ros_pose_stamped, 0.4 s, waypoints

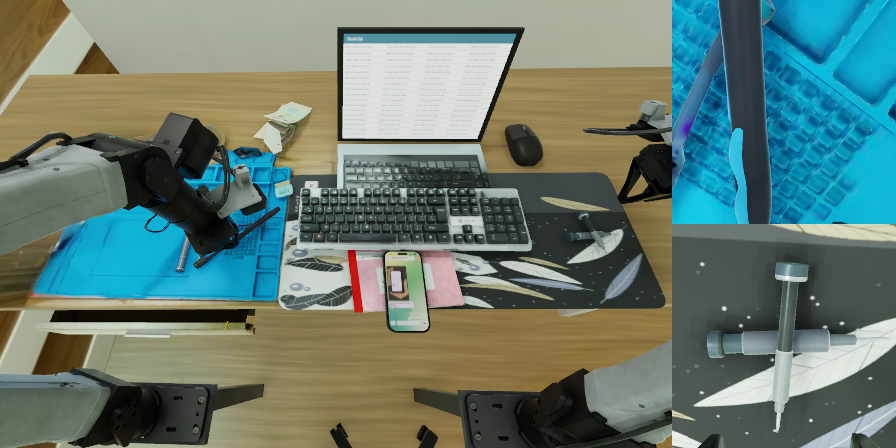R 330 -488 128, 1 -1 -100, 9 -100 1, 37. L 280 202 55, 11 -12 -99, -80 -61 -1, 33. Camera 56 -5 551, 45 2 -89, 2 -100 -1
right_pose: {position: {x: 0.3298, y: -0.4883, z: 0.1276}, orientation: {x: 0.999, y: 0.043, z: 0.003, w: 0.003}}
right_gripper: {position: 0.0372}
left_pose: {position: {x: 0.2799, y: 0.2019, z: 0.0546}, orientation: {x: 0.893, y: -0.443, z: 0.076, w: 0.031}}
left_gripper: {position: 0.0330}

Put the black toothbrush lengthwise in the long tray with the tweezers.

right_pose: {position: {x: 0.3297, y: -0.4882, z: 0.1273}, orientation: {x: 0.999, y: 0.041, z: 0.006, w: 0.004}}
right_gripper: {position: 0.0382}
left_pose: {position: {x: 0.2819, y: 0.2040, z: 0.0306}, orientation: {x: 0.891, y: -0.447, z: 0.074, w: 0.033}}
left_gripper: {position: 0.0332}
